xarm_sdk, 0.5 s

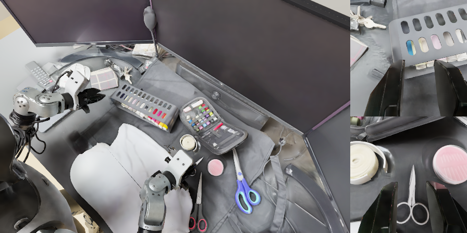R 346 -178 93, 83 -6 -55, -7 -100 1, 21. L 309 188 157, 84 -6 -55, -6 -100 3, 22. Camera 177 -276 781, 33 31 -89, 67 -74 -1
right.set_servo_cartesian([346.3, -178.1, 92.7, 179.3, -56.8, -3.6])
right.set_gripper_position(217)
left.set_servo_cartesian([308.9, 187.9, 157.1, 177.2, -56.9, -1.1])
left.set_gripper_position(231)

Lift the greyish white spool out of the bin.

right.set_servo_cartesian([346.4, -178.0, 93.0, 179.4, -56.9, -3.7])
right.set_gripper_position(224)
left.set_servo_cartesian([318.9, 140.8, 111.3, 173.5, -58.6, 10.7])
left.set_gripper_position(229)
